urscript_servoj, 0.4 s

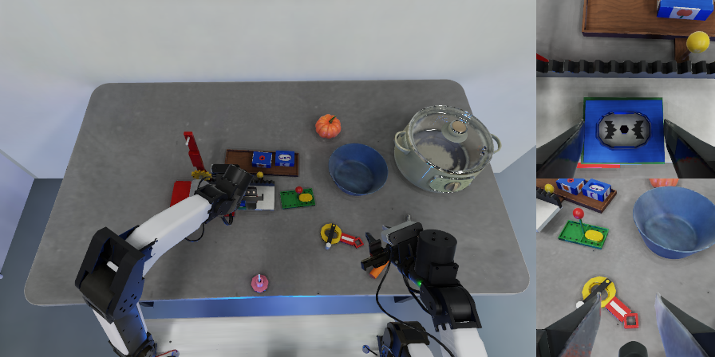R joints 1 35 36 -40 -14 -13, 237 -258 180, 72 25 -64, 34 -94 1, 40. L joints -35 105 73 -28 -17 -28, 392 87 67, 50 -3 -87, -4 -100 2, 61. Camera -2 3 914, 47 -1 -88, -3 -100 0
servoj([0.0236, 0.6037, 0.6250, -0.7004, -0.2497, -0.2303]) # right
rq_move(139) # right
servoj([-0.6099, 1.8306, 1.2655, -0.4872, -0.2926, -0.4935]) # left
rq_move(80) # left

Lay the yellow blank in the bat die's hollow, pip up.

rq_move(137) # right
servoj([-0.6106, 1.8326, 1.2611, -0.4827, -0.2955, -0.4828]) # left
rq_move(36) # left
